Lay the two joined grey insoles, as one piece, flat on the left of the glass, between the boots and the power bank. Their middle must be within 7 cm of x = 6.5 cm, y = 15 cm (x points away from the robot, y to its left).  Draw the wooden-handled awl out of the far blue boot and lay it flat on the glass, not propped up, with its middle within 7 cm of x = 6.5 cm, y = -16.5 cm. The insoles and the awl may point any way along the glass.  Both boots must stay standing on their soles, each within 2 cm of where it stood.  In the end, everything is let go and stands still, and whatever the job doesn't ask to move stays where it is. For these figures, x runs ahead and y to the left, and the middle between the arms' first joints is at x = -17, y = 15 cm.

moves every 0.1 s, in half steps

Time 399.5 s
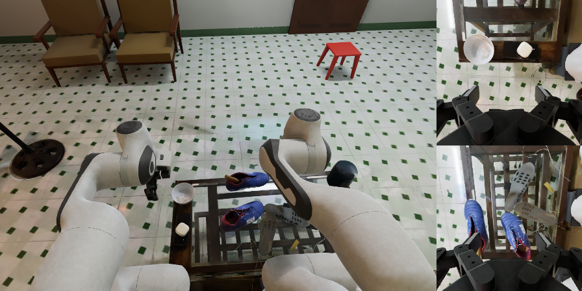C550 R557690368497600504503504400085e562609246 L439693360500600500505500400085e447608242

R497520490496488502500
R493542479493476504500
R491560471489470508500
R490560473490468510500
R492558473490468510500
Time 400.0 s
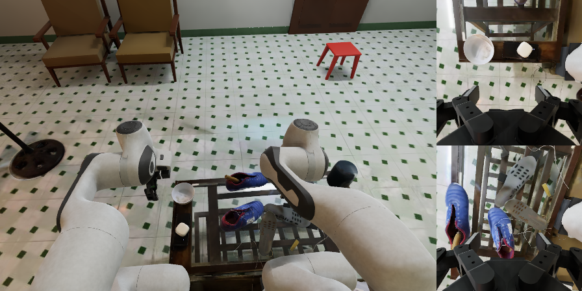C550 R555701361492600495527497404085e565608249 L439693360500600500505500400085e447608242

R491560471490468507500
R489560472490466507500
R490560473490466507500
R493560474490468507500
R494560472490468507500
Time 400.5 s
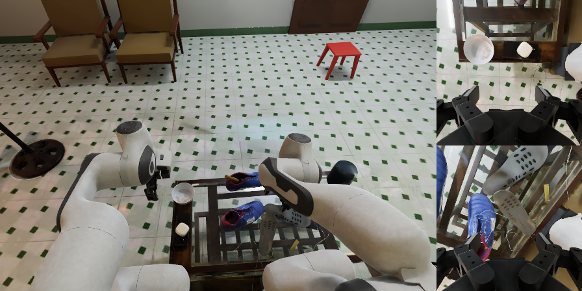C550 R553717353489598482556492418085e568605256 L439693360500600500505500400085e447608242

R491560471490466507500
R492560473490466507500
R492562473489468506500
R494562472489468506500
R492560473490468507500
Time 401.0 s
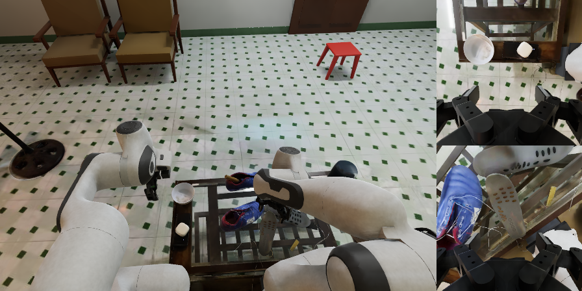C550 R550733345490595469579489440085e569602268 L439693360500600500505500400085e447608242

R493558474490468507500
R497534486494482506500
R496530488495484503500
R498528488494480506500
R497536481493482504500
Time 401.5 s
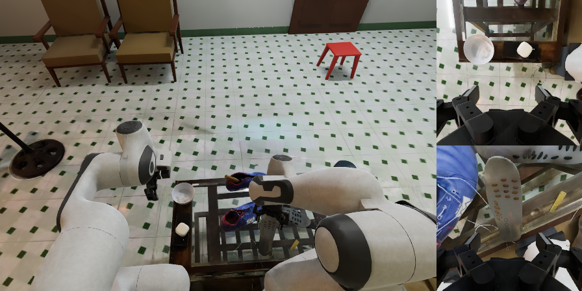C550 R549743340493592462590489458085e567601279 L439693360500600500505500400085e447608242

R498528492497488504500
R499518494497490504500
R498516492496492502500
R499518494496492502500
R498514496498492501500
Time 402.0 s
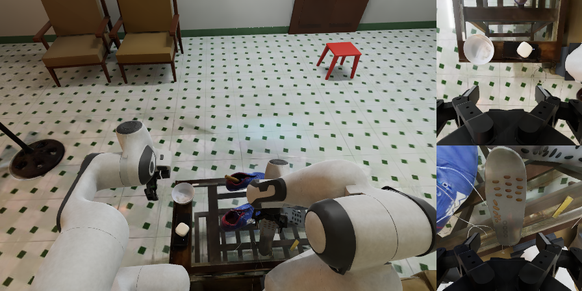C550 R549748338495591459594490466085e565600286 L439693360500600500505500400085e447608242

R500512496496494502500
R499514494496494502500
R500514496497494504500
R499508498
hold
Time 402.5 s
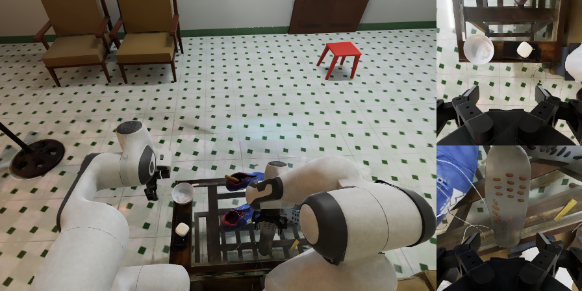C550 R549750336495590457595491471085e563601290 L439693360500600500505500400085e447608242

hold
hold
R499516494
R498528488
R497532486
R497516495
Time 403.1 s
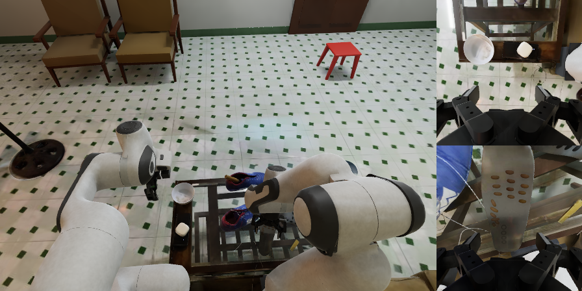C550 R549755334495590457595491471085e561601294 L439693360500600500505500400085e447608242

R498510496
R499512494
R500516491
R499516494
R497514495
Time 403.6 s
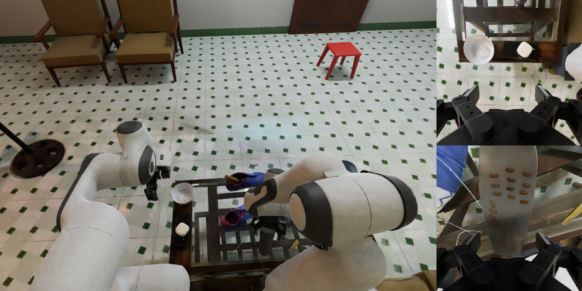C550 R549758333495590457595491471085e560601297 L439693360500600500505500400085e447608242

R497514495
R498510496
R499504498
hold
hold
hold
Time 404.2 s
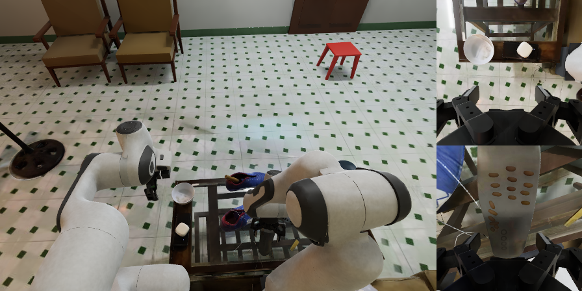C550 R548760332495590457595491471085e559602299 L439693360500600500505500400085e447608242

R499500498503500501461
R499500498503500501461
R499500498503500501465
R500500500500500500475
R501500502500500500485
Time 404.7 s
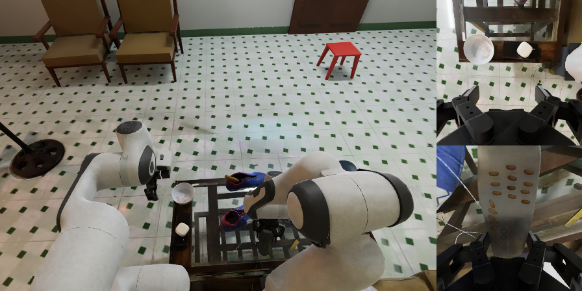C550 R548760332495591458595492471056e560602297 L439693360500600500505500400085e447608242

R500500500500500500490
R500500500500500500490
R500500500500500500490
R504474500
R506448499
R508416498
R509406495
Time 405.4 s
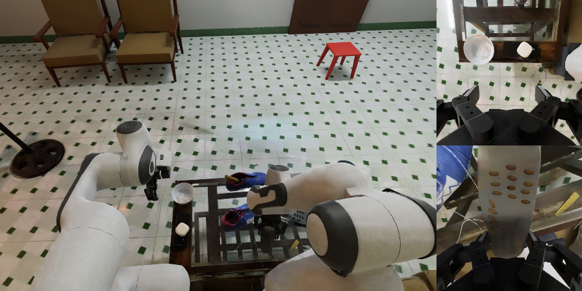C550 R549748332494591458595493471056e565600284 L439693360500600500505500400085e447608242

R507444496
R504484498
R503512496
R500506500
R498496501
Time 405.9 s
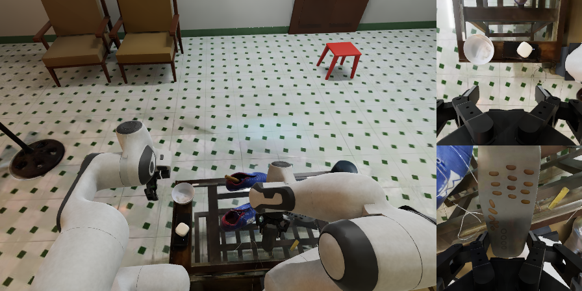C550 R550744332495591458595492471056e568601276 L439693360500600500505500400085e447608242

hold
hold
hold
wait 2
R497486499500484500490
R495472498500468500490
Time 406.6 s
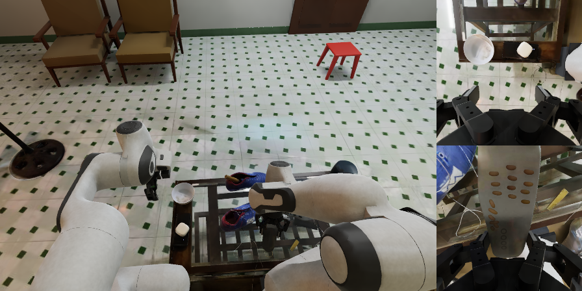C550 R550742332498591458598492479056e569601275 L439693360500600500505500400085e447608242

R492462498500464500490
R494462497500464500490
R494468494500462500490
R488470495500462500490
R485474492500464500490
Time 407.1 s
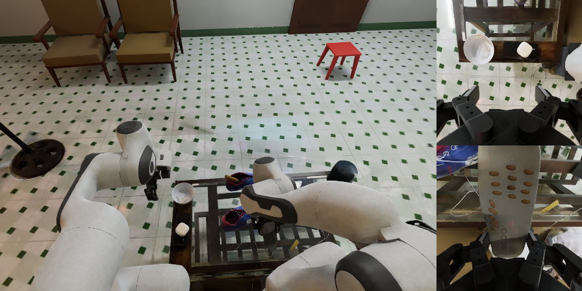C550 R547734331513591460599492514056e572603267 L439693360500600500505500400085e447608242

R485478492499464498490
R479484491499462498490
R476488490500462500490
R474492489500464500490
R473494487500464500490
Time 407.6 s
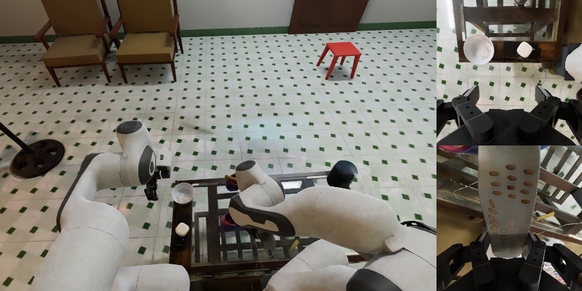C550 R541731329526591467588492548056e574603265 L439693360500600500505500400085e447608242

R470498487500462500490
R470500487500464500490
R471500488500464500490
R469500489500462500490
R469500489502464499490
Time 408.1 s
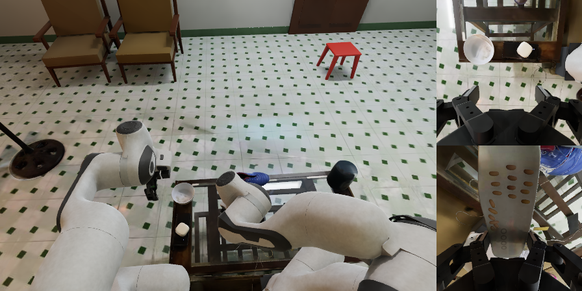C550 R533730326536591478566492575056e575603267 L439693360500600500505500400085e447608242

R469500489500464500490
R469500489500462500490
R469500489500462500490
R467500490499464498490
R469500489499464498490
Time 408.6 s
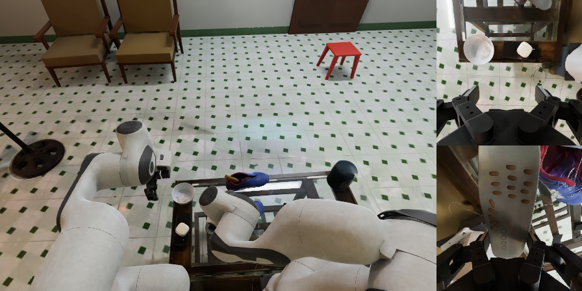C550 R524731323542590492535492593056e575603268 L439693360500600500505500400085e447608242

R471504493500464500490
R476508493500464500490
R484520495500462500490
R489530497502462499490
R495550498502478499490
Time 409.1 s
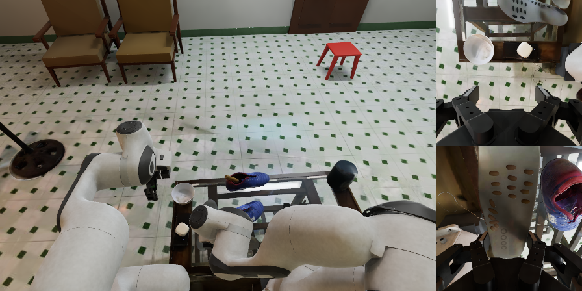C550 R519735321542590507503491600056e572602272 L439693360500600500505500400085e447608242

R499562498500492500490
R497570504
R500562504
R499550503
R499538503
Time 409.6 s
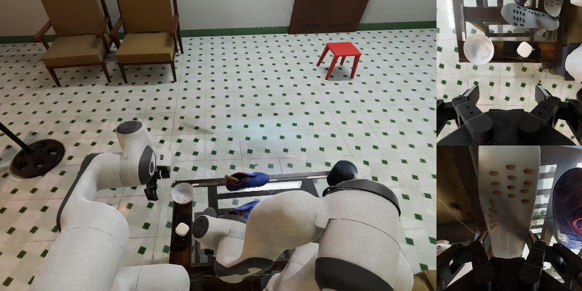C550 R519751321542590507501492600056e557600282 L439693360500600500505500400085e447608242

R499528503
R500524504
R499520503
R500518500
R501514502
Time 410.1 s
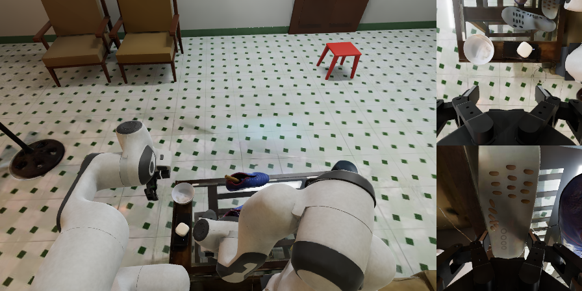C550 R519756321542590507501492600056e550601287 L439693360500600500505500400085e447608242

R499512503
R499514503
R498516501
R501510502
hold
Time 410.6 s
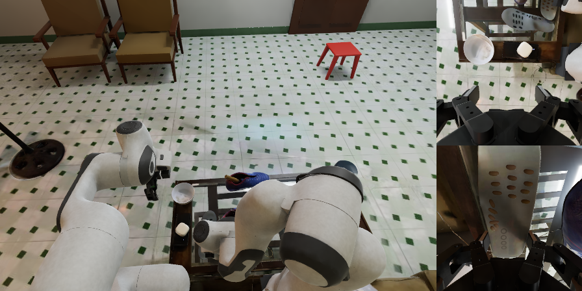C550 R519759321542590507501492600056e546602290 L439693360500600500505500400085e447608242

hold
hold
hold
R501498502500500500518
R500498500500498500518
R500498500500498500517
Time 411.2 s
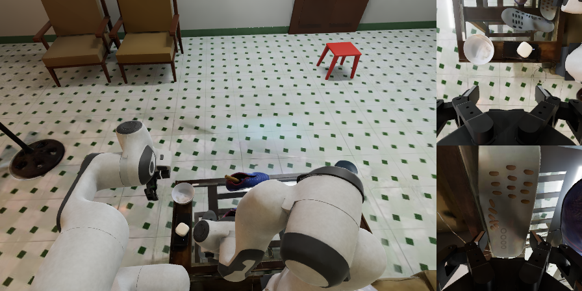C550 R519759321542590508500492600070e546602290 L439693360500600500505500400085e447608242

R502498499500500500508
hold
hold
R499478498
R498454496
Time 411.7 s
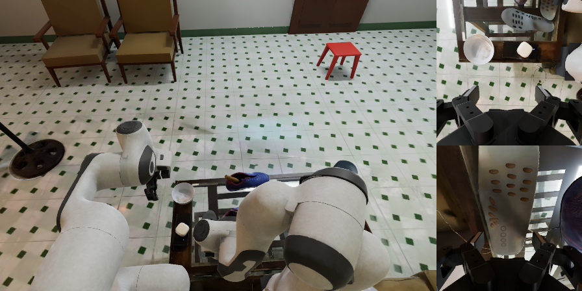C550 R519757322542590507500492600074e550601287 L439693360500600500505500400085e447608242

R499420510500500504500
R500408521499500510500
R500412546494498519500
R497422561493496524500
R497452570495496523500
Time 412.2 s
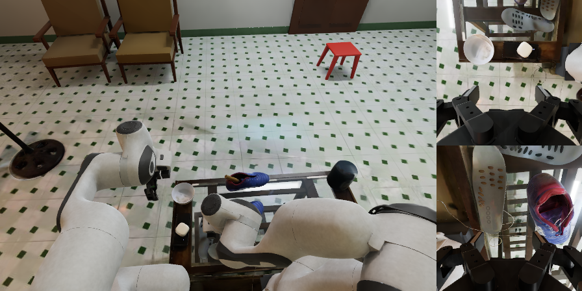C550 R518735332528596506500494600074e574602271 L439693360500600500505500400085e447608242

R498472567497496520500
R494486560498496517500
R494492565496496518500
R495496571496496518500
R495502571496498518500
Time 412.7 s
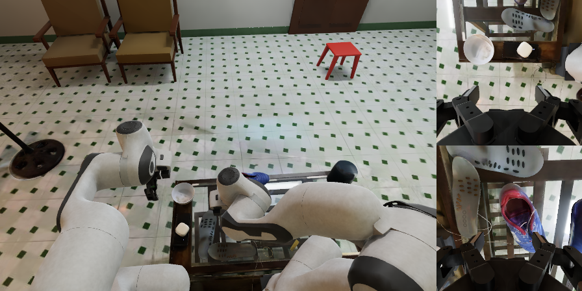C550 R517732348513599504498496600074e575602273 L439693360500600500505500400085e447608242

R493502567498498517500
R492500568499496519500
R492500568496496518500
R492502568496496518500
R490500569496496518500
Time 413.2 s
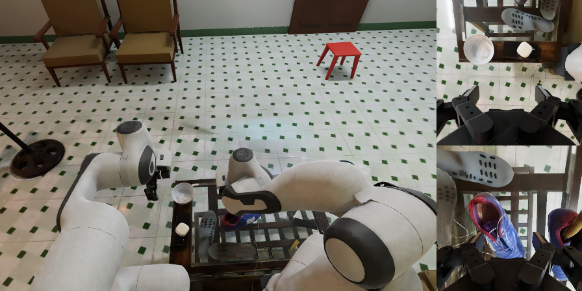C550 R515731367495600502496498600074e569601285 L439693360500600500505500400085e447608242

R492500568497498520500
R492500570496498518500
R491500571498496517500
R490502569498496517500
R492500566496498518500
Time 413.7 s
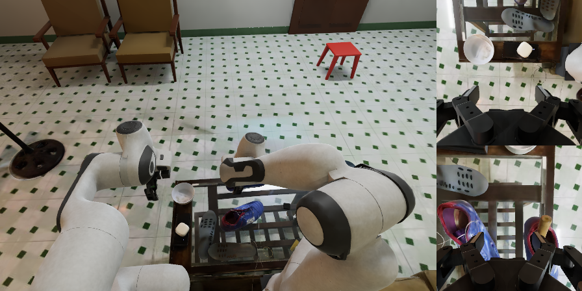C550 R514731385479598500494499600074e561601296 L439693360500600500505500400085e447608242

R493500558497498515500
R494500551498496513500
R494502540499498510500
R496500527498498508500
R498498522499498507500
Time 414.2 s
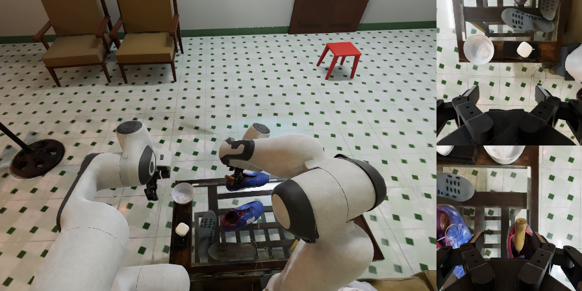C550 R513731395469595497492500600074e552603303 L439693360500600500505500400085e447608242

R498500522
R500502521500500504500
R498502517
R500500516500498504500
R500500516500498504500
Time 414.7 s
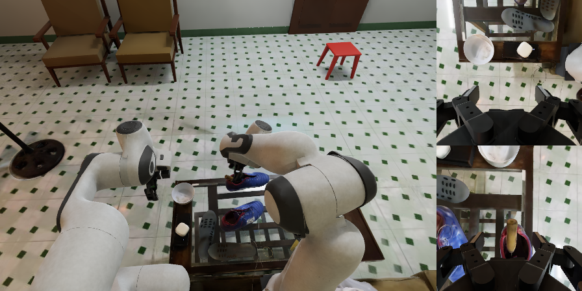C550 R512731400466594497491500600074e549604306 L439693360500600500505500400085e447608242

R498500517498500505500
R498502513
R498500505
hold
hold
hold
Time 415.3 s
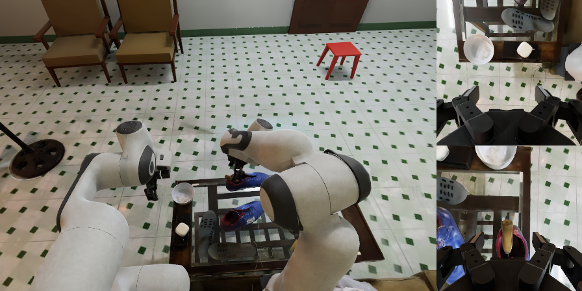C550 R512731401464593497491500600074e547605307 L439693360500600500505500400085e447608242

R496514500500500500473
R492526498500500500473
R490532499502500499477
R494518501502500499487
R495510503
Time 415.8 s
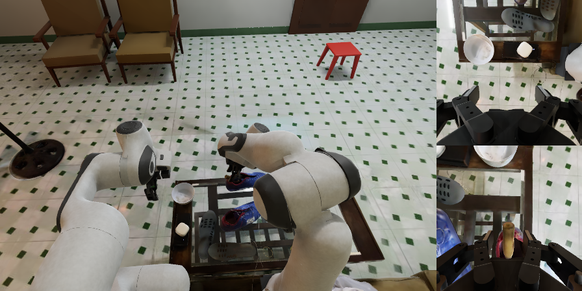C550 R510736401464593497491500600047e544606309 L439693360500600500505500400085e447608242

R496510502
R496516500
R494516501
R495514503
R495514503
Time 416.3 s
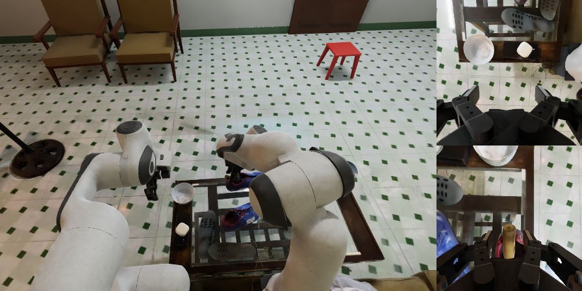C550 R509739400464593497491500600047e542607311 L439693360500600500505500400085e447608242

R497510504
R497504504e506500506
Re509498504
hold
hold
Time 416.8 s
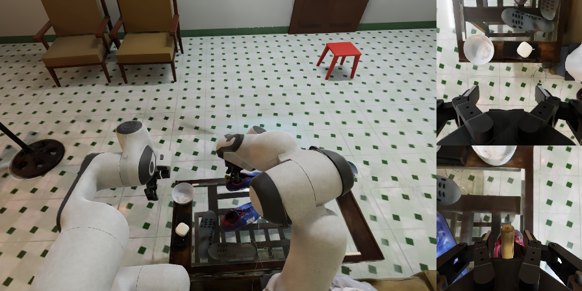C550 R509740401464593497491500600047e542608312 L439693360500600500505500400085e447608242

hold
hold
hold
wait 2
R501500502499502498460
R503500501501504497460
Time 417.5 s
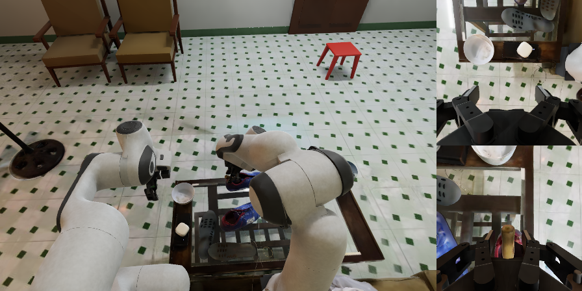C550 R509740401465594497492500600038e542608312 L439693360500600500505500400085e447608242

R501500502502502499460
R499500498500500500467
R499498498500500500477
R500498500500502500481
R500498500500502500481
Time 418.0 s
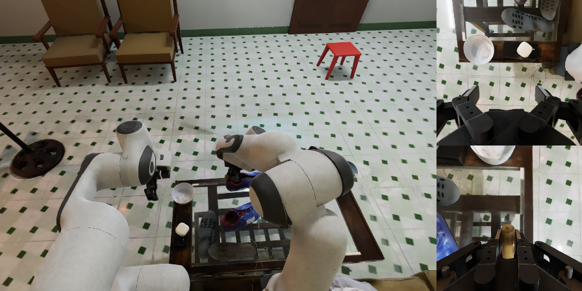C550 R509740401465594498493500600019e542607311 L439693360500600500505500400085e447608242

R500500500500500500481
hold
R488488499
R478474498
R462460498
R457456496
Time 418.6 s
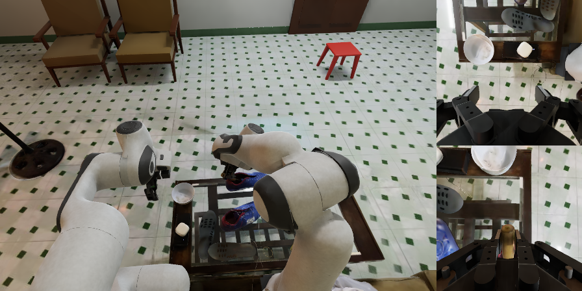C550 R503734400465594498493499600019e544606309 L439693360500600500505500400085e447608242

R452456496
R452454496
R455450497
R460448497
R478470496
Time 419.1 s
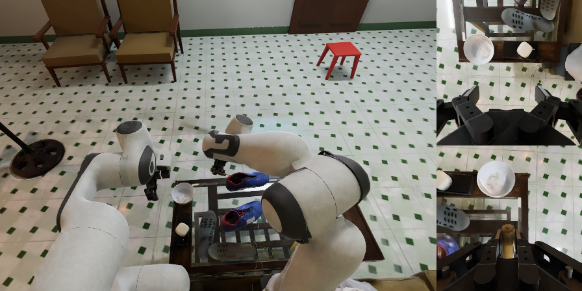C550 R492722400465593498493500600019e547604304 L439693360500600500505500400085e447608242

R495492498
R505506502
hold
hold
hold
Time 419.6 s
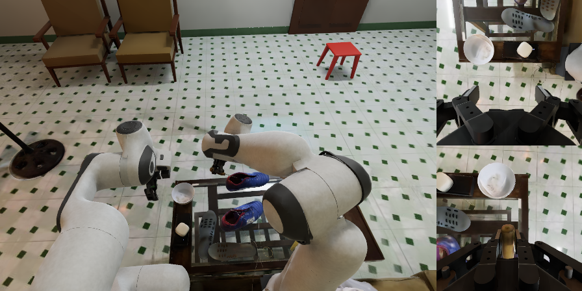C550 R492721400465594498493500600019e547604304 L439693360500600500505500400085e447608242

hold
R496486500500500484490
R493470499502500470490
R494462494503502464490
R506470490502504470490
R540496478499508478490
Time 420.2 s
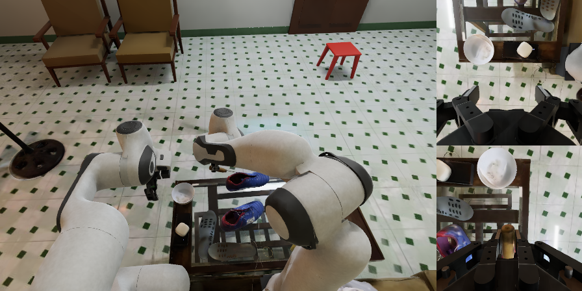C550 R492716399486599499494500600019e548603302 L439693360500600500505500400085e447608242

R554508466498510488490
R548512467499508494490
R547510470501508493490
R546512468500510491490
R559516459500512491490
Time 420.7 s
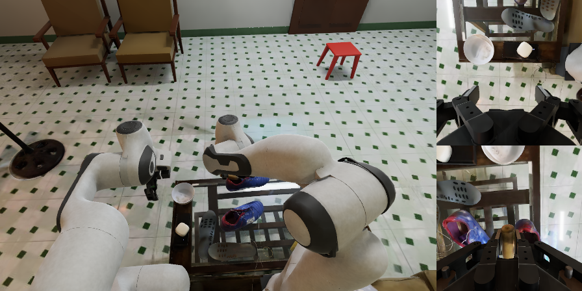C550 R506719390497600498503502600019e556602297 L439693360500600500505500400085e447608242

R540508474500506496490
R537508476500506496490
R543514470498510492490
R562518459499512489490
R540506474500506496490
